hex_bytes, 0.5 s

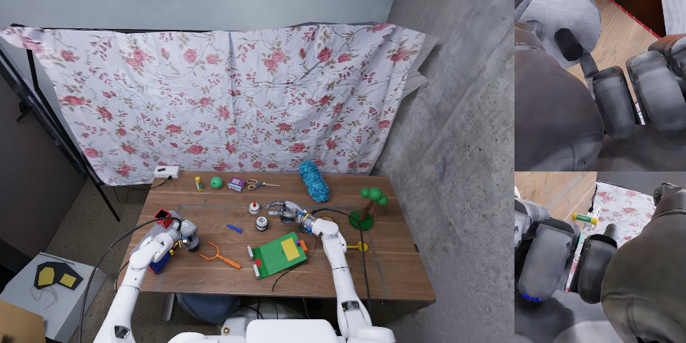R 62 1034 660, -98 6 -20, 13 -56 -82, 47, tips -62 -140 231, -59 -196 231, -26 -143 131, -7 -150 124, 12 -154 121. L -317 1158 581, -21 97 11, 24 -6 97, 41, tips -57 140 228, -56 191 228, -20 146 129, -1 149 124, 18 153 119. Camera 1251, 0 75 66, 100 0 0

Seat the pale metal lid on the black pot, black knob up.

8008008008008008007EE8008008008008008008008008008008008008008008009EC7CA4987FB7FA8008B7800800800800800800800800800800800800800800800
